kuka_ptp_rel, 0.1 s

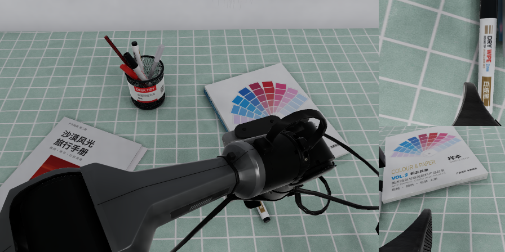R joints 5 1 1 9 21 -2, 161 -290 133, 92 11 -37, 8 -99 -10, 100. L joints -66 121 -102 19 65 -83, 263 -96 61, 25 -1 -97, 25 -97 8, 41. Camera 17 39 569, 61 -2 -79, -4 -100 0

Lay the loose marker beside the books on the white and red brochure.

L: PTP_REL {A1 0.05, A2 -0.38, A3 0.46, A4 0.14, A5 -0.30, A6 -0.01}
L: GRIP(39.8)
